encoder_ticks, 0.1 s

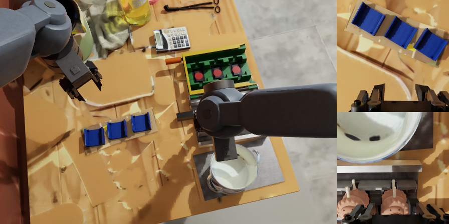R joints -120 -71 74 111 -11 10 -42, 439 -50 25, 25 5 -97, -18 98 0, 36. L joints 101 68 -43 -91 -36 -25 48, 492 262 108, 0 1 -100, -65 76 0, 47. Camera 158 -8 868, 35 8 -93, 3 -100 -7
679,1245,2890,3312,1921,2159,1565,36,3194,2821,1561,1009,1639,1760,2589,47

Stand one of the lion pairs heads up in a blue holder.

705,1253,2900,3316,1941,2179,1553,0,3194,2821,1561,1009,1639,1760,2589,48
